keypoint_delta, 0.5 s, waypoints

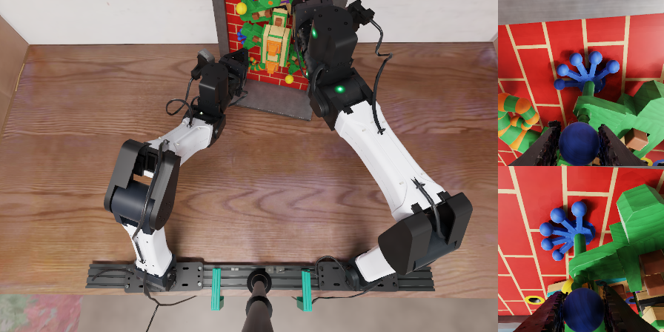R 103 455 516, -11 4 99, 9 100 -4, 24. L -22 664 545, 36 16 92, 14 -98 12, 23. Camera 873, -1 94 34, 100 1 0

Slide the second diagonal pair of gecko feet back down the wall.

R497496481495511498492488499 L497505482498511498501490500
